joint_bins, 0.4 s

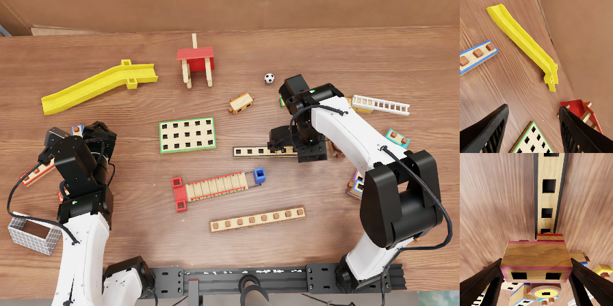R joints 19 107 78 -66 13 -70, 323 -182 79, 3 -24 -97, 100 1 3, 63. L joints 16 62 30 1 0 -53, 334 345 168, 83 23 -51, 55 -46 70, 54. Camera 27 32 872, 34 0 -94, -2 -100 -1

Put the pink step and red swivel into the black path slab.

128 128 129 128 128 128 64 128 128 128 128 128 128 152
